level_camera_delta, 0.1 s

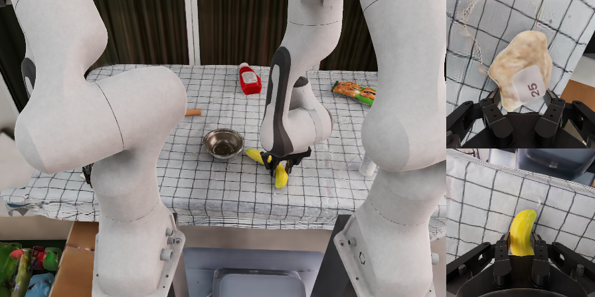R 171 873 794, 0 100 0, -98 0 -20, 36. L -401 886 788, 0 100 0, 30 0 -95, 73. Camera 903, 0 70 71, 100 0 0

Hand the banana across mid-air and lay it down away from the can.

R506480503500499500464 L523459507500502500460
